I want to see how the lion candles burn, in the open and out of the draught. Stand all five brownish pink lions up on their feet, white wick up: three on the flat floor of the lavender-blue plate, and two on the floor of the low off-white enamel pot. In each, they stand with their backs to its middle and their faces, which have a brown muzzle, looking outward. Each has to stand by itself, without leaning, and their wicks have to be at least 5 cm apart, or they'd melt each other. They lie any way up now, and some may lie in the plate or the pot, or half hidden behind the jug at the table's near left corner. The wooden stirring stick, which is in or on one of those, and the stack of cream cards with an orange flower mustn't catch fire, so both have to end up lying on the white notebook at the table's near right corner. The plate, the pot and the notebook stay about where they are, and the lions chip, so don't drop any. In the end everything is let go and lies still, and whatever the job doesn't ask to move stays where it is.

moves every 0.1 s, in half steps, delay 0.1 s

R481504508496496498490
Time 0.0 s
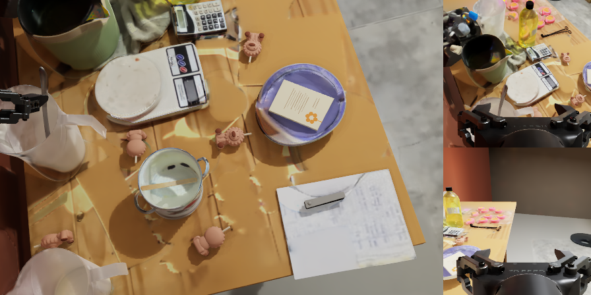C570 R581672320476527593597500525103e591683165 L420638322516584553596499473104e432536203

R462508517494494495490
R446508523485484485491e595460544
R438512525478476478500e661404564
R440514525474470474500
R444526519470470473500
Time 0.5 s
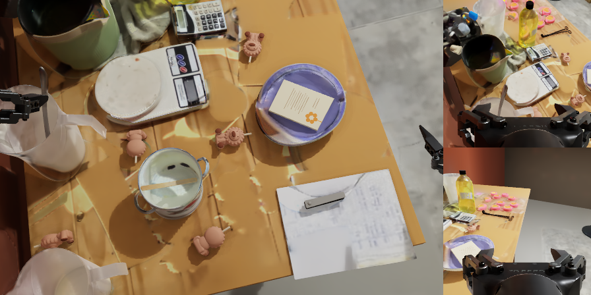C570 R570674325468541585592494538093e612670177 L420638322516584553596499473104e432536203

R452526522470472471500e634308624
R452528520470470471500
R460524521474474476500
R470518523478478478500
R464520525478478476500
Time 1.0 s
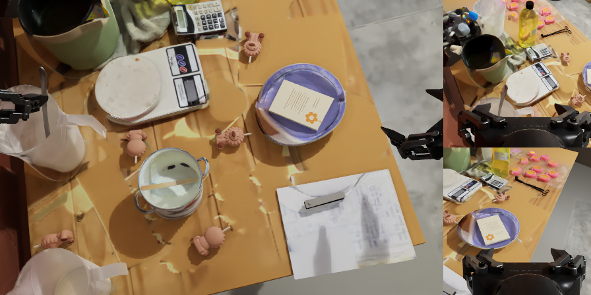C570 R556681328460568562577488562093e638624210 L420638322516584553596499473104e432536203

R460524527476476474500
R445534529472472472500
R435538536470470471500
R418544545472470472500e346390675
R407552550474474474500e325420668
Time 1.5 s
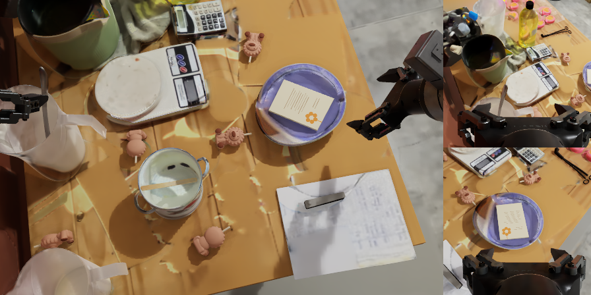C570 R543687333465586536559490580093e624582245 L420638322516584553596499473104e432536203

R417554549483482483500
R430556544491490489500
R460556527494496495500e420506561
R477550516e438502541
R501532508
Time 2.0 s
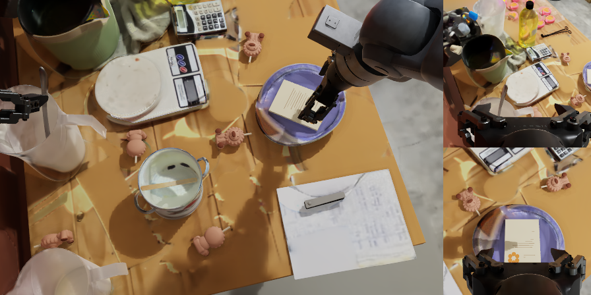C570 R524701343473595519545495589093e592573275 L420638322516584553596499473104e432536203

R502512502
hold
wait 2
R496520502
R492540505
R488546503e468516527
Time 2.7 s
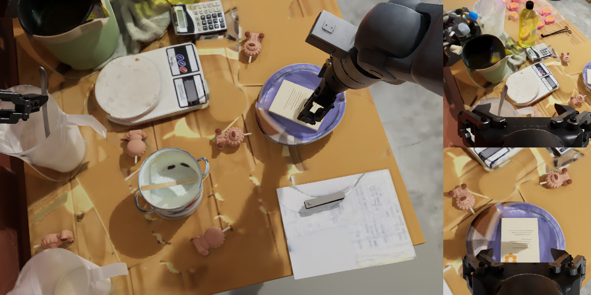C570 R523706344474595519545495589093e588574278 L420638322516584553596499473104e432536203

R488540505498500498500e464512525
R494532505
R495526506
R496514504500500500474
R498504502500500502474
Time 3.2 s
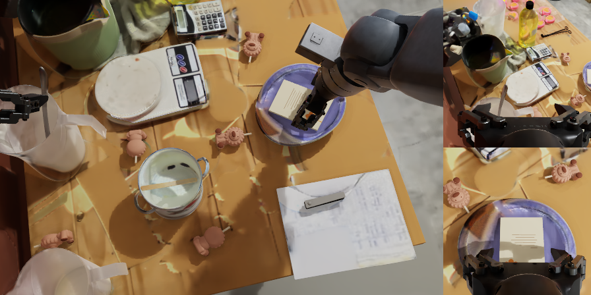C570 R521714345475595518545495589090e583578283 L420638322516584553596499473104e432536203

R498500500500500502480
R500500500500500500494
R500500500500500500495
R500500500500500500495
R500500500500500500505
R500488500
R500476500
R498460500
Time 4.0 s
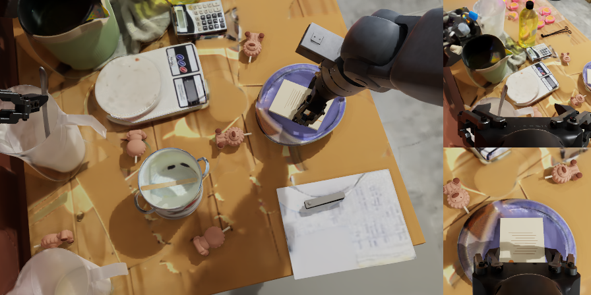C570 R521713345474595518545495589072e583578283 L420638322516584553596499473104e432536203

R498454500e492464481
R498470500e489474487
R500490500
hold
hold
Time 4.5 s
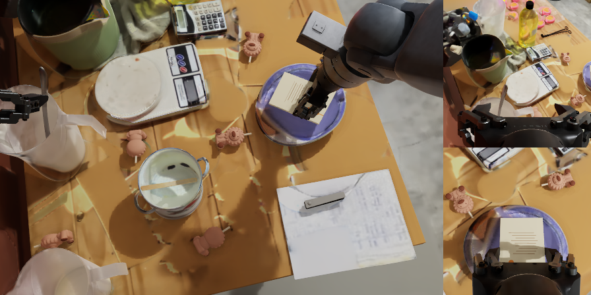C570 R521707345474595518545495589072e582573280 L420638322516584553596499473104e432536203

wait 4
R504486480500494500500
R508474459500490500500
R513478419498474502500
R516492385496458502500
R520504365496454502500
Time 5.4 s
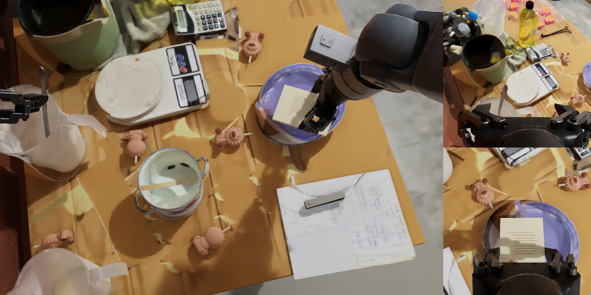C570 R523703334472595514531495595072e586568274 L420638322516584553596499473104e432536203

R518506363496452504500
R518508359496456504500
R520510361496462502500e556498455
R518514361496470502500e558506455
R516516363496478504500
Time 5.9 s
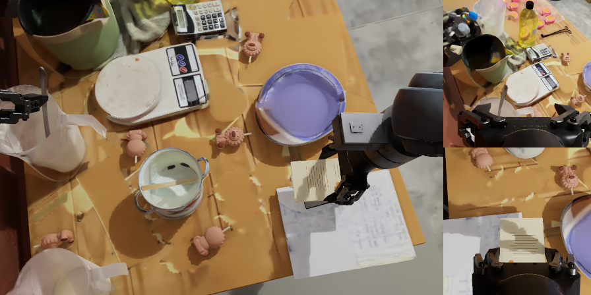C570 R529705301468595500493498600072e597565264 L420638322516584553596499473104e432536203

R512524385498486502500
R510532407498492502500
R505538446
R500542478e512534525
R500526496e508526519
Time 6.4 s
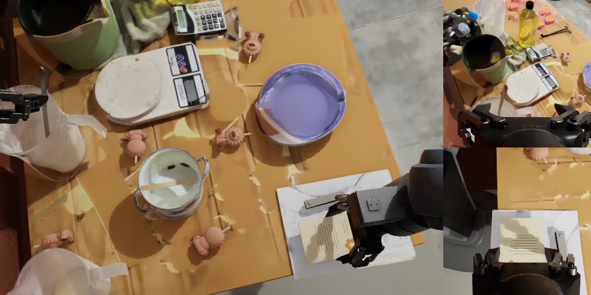C570 R531713279466594496483499599072e604567259 L420638322516584553596499473104e432536203

R500508502
R500500504
hold
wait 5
R500502500500500500517
R500502500500500500517
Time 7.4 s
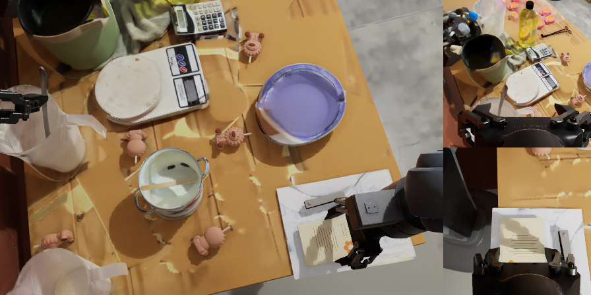C570 R531715279466594495483499599073e605570261 L420638322516584553596499473104e432536203

R500500500500500500513
hold
hold
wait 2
R502480502500500500496
R502458504
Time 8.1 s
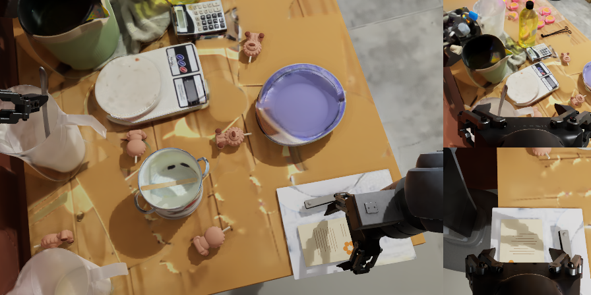C570 R531714279466594495483499599087e604569262 L420638322516584553596499473104e432536203

R464450519502494498460
R427454532502488498460
R400456544504480504460e448496546
R389460549501478508474e451510554
R383464552499482514485
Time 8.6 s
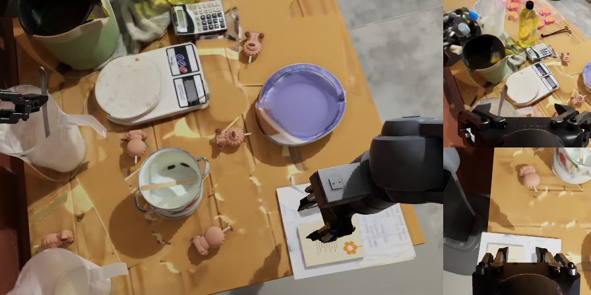C570 R516703286466594493474498596041e597565264 L420638322516584553596499473104e432536203

R381466554496484520494
R383468552492490523500
R383468556490494523500
R383472556490496519500
R381476556493496515500e449554560
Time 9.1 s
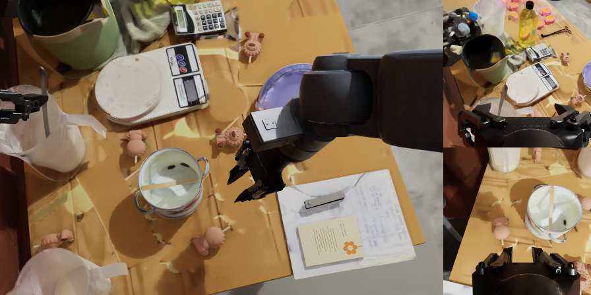C570 R486694298451585483464498593031e585572278 L420638322516584553596499473104e432536203

R392488547495498512500e451556554
R404498540495500508500
R434520516
R460536503e481546529
R484528495e501536516
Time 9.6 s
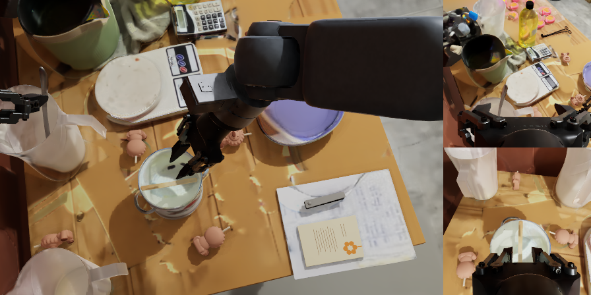C570 R464694306445581479463498593031e573582289 L420638322516584553596499473104e432536203

R493508493
hold
hold
hold
R491516493502498502500
R481532488504494504500
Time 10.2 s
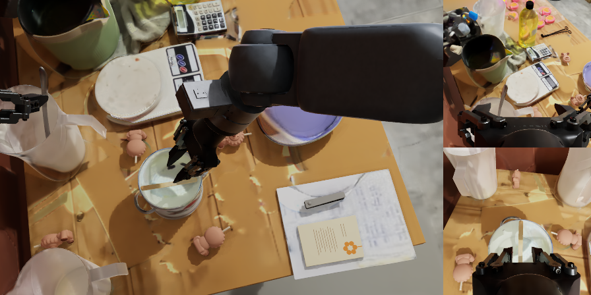C570 R462696306445581479463499593031e573586291 L420638322516584553596499473104e432536203

R478540478500494504500
R479538484e496548518
R483528490e505548516
R483520492
R490510497500500500469
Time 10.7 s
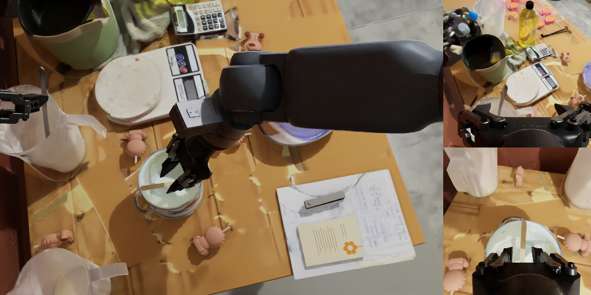C570 R457704303444580478460497592031e571595295 L420638322516584553596499473104e432536203

R496504498500500500469
R498500500500500500480
R500500498500500500493
R500500498500500500493
R500500498500498500493
R500488500
R498476500
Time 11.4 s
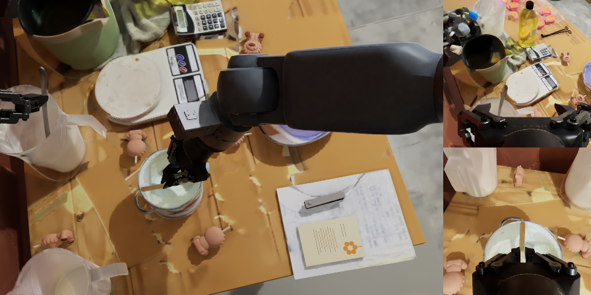C570 R457705303444580478460497592008e571596295 L420638322516584553596499473104e432536203

R498462502e520500496
R500456500e527502494
R498472498
R500492496
hold
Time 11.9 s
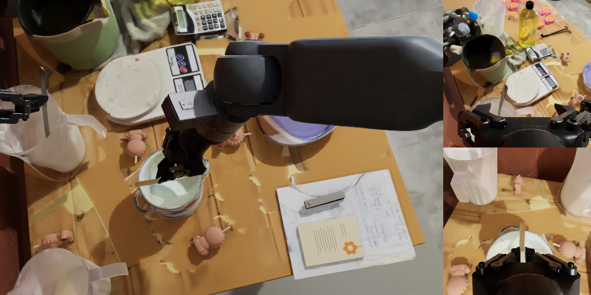C570 R456697303444580478460497592008e574595294 L420638322516584553596499473104e432536203

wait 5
R500474500
R500446500
R516426497504496500493
R537424493506490499493
R577450487513476493493e553466466
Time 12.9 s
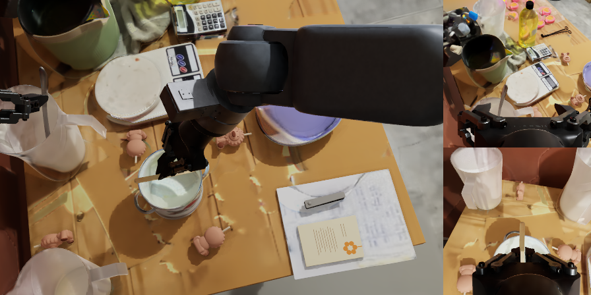C570 R459687302445581478458496591008e578589291 L420638322516584553596499473104e432536203

R608474479517466491493e564472461
R623498474519458490493
R623508472521454488493
R619516472521454486493
R615520474523452486493
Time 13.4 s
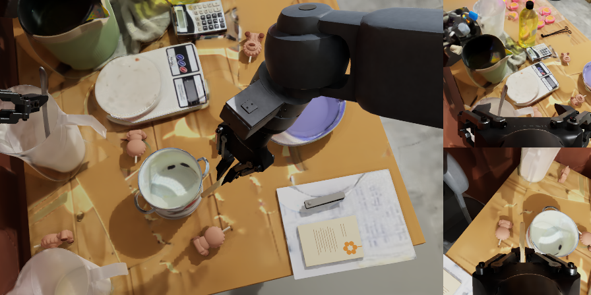C570 R489684298462589476429488569008e591581281 L420638322516584553596499473104e432536203

R611524473521450488493
R611524473521452488493
R611528473521452486493
R609530471521452486493
R611538471519452486493
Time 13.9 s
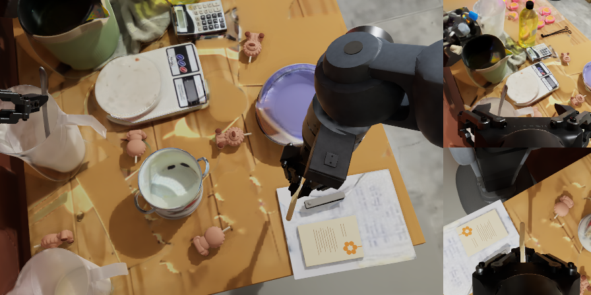C570 R519690295483597485405488528008e604579270 L420638322516584553596499473104e432536203

R615544468519452488493
R609552467517456489493e575542444
R601556467515462491493
R575564470509474493493
R549568472502484496493
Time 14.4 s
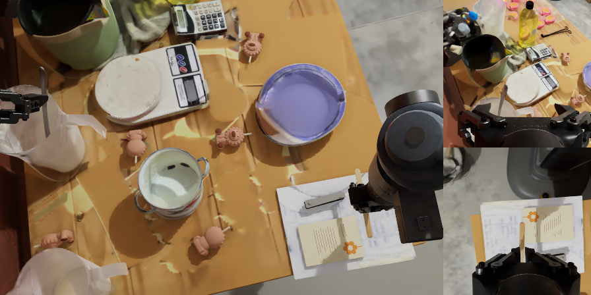C570 R547703291498600500401498488008e619586258 L420638322516584553596499473104e432536203

R522558482500492500493
R505546486
R499524494
R498510496
hold
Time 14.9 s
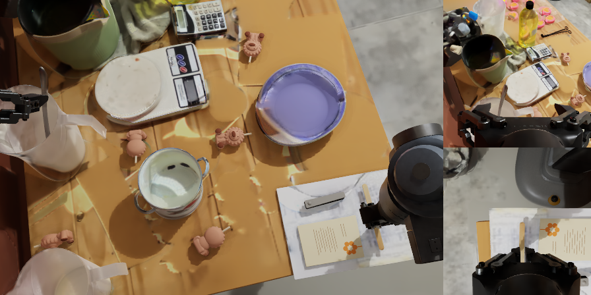C570 R552713288499600501401499483008e623593256 L420638322516584553596499473104e432536203

hold
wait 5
R500500500500500500517
R500500500500500500517
R500500500500500500514
R500500500500500500505
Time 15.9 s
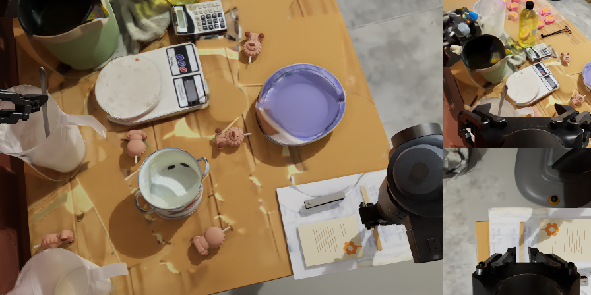C570 R551713288499600501401499483021e623593257 L420638322516584553596499473104e432536203

hold
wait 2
R496478500500500500505
R492458499498502500505
R458456502489514507532
R428468502481528512530
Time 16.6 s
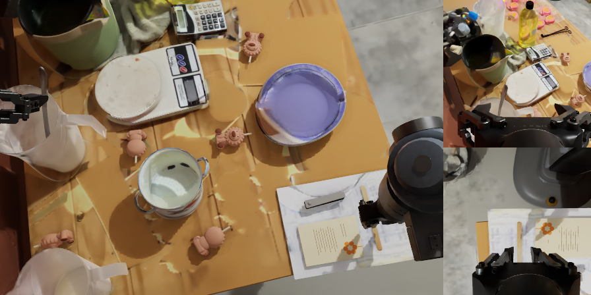C570 R549709287497600497401497486032e622591257 L420638322516584553596499473104e432536203

R423480509475538516521
R429488506470540520506
R435492508468544519500
R437494509468544519500
R439496509468544519500
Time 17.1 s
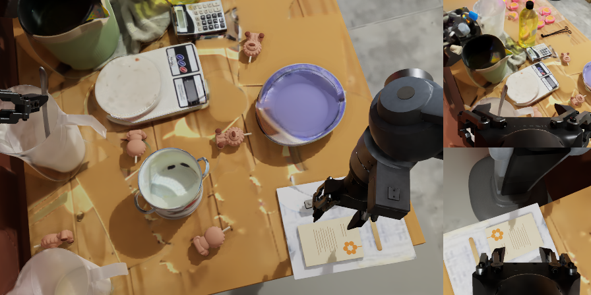C570 R529704286476594476405482524057e615589265 L420638322516584553596499473104e432536203

R441498507468544519500
R441498505468544519500
R442498503468544519500
R442500503468544519500
R440500503468544521500
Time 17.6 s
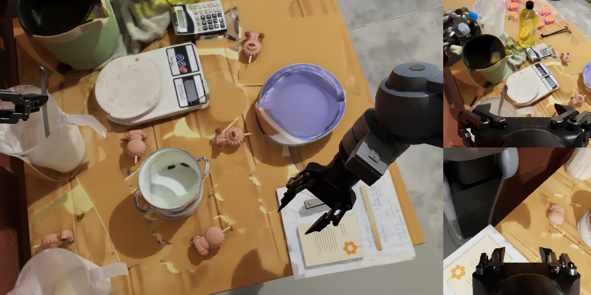C570 R514703286451580466424479561057e615596269 L420638322516584553596499473104e432536203

R436502500466542521500
R434504500466542519500
R432510498470538518500
R428514494475534516500
R441524485483520511500
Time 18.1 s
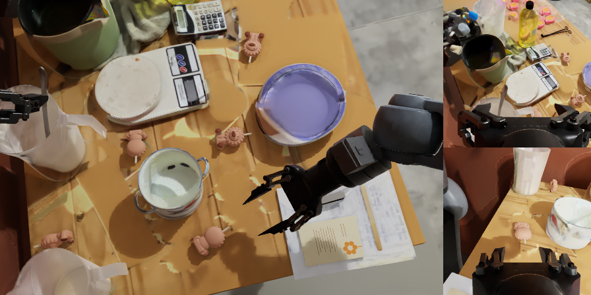C570 R494704286423557472460491591057e616608272 L420638322516584553596499473104e432536203

R454528478492506505500
R475516488
R492504495
hold
hold
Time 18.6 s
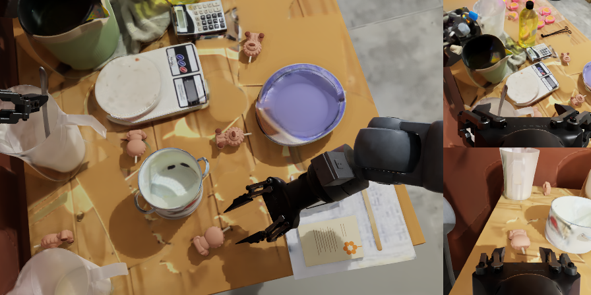C570 R486708284419553473466495594057e613613276 L420638322516584553596499473104e432536203

hold
R485508493
R469518485
R466522479
R468522481
R473516488
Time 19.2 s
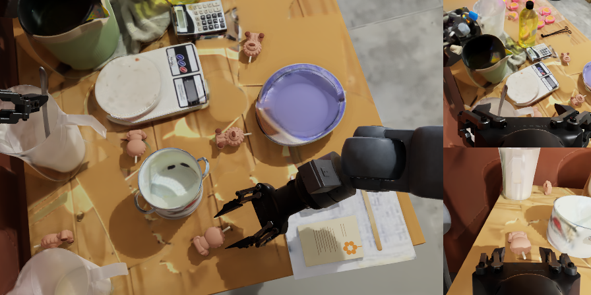C570 R481711282419552473466495594057e610616279 L420638322516584553596499473104e432536203

R481514490
R490508497500500498472
R498504498500500498472
R500498502500500500480
R500498500500500500493
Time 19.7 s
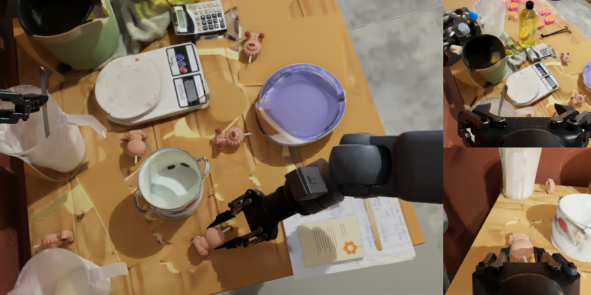C570 R477714280420553473466496594037e607617282 L420638322516584553596499473104e432536203

R500498500500500500493
R500498500500500500493
R500486500
R500474500
R500462500
R500458500
R500472500
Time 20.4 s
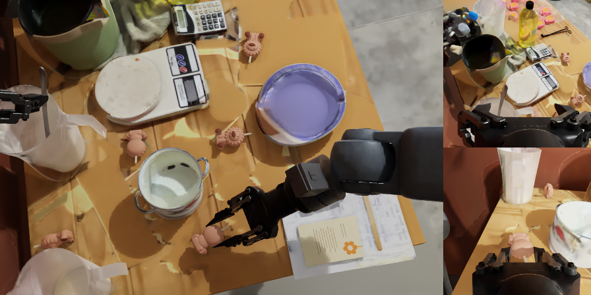C570 R477708280420553473466496594037e608615281 L420638322516584553596499473104e432536203

R500490498
hold
hold
hold
hold
R498478504506492499477
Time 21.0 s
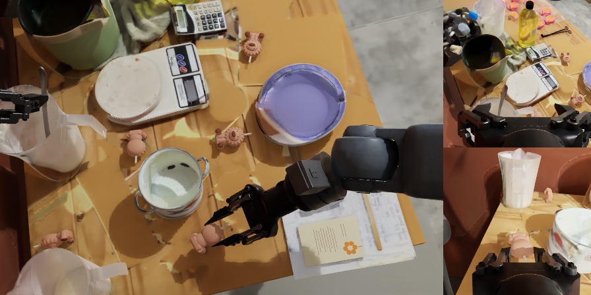C570 R477706280419553473466496594037e608612280 L420638322516584553596499473104e432536203

R495454508514484499490
R484444519526470498490
R482452523533460495490
R477456534539458495490
R477460538539458493490
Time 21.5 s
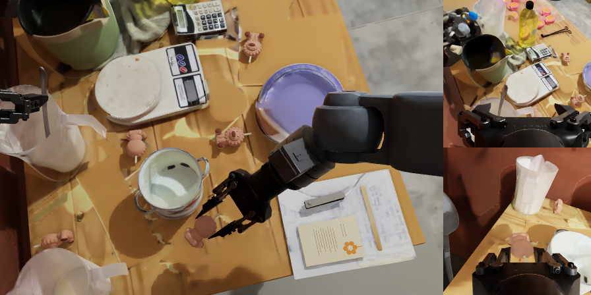C570 R476696283429561466444480581037e602603283 L420638322516584553596499473104e432536203

R477466538539458493490
R474470540541460493490
R475476538541460493490
R473474536541460493490
R475478538543462492490
